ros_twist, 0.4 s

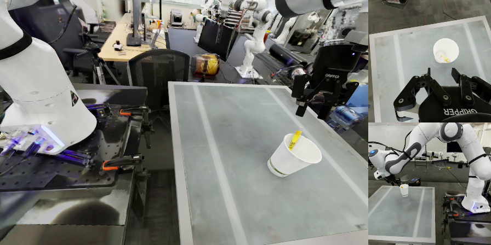R 664 -73 159, -9 -47 -88, -98 19 0, 59. Camera 272 -320 390, 15 68 -72, 99 -10 11

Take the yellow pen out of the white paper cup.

twist: {linear: {x: -0.010, y: -0.054, z: 0.016}, angular: {x: 0.95, y: -0.18, z: 0.00}}
gripper: {position: 0.060}
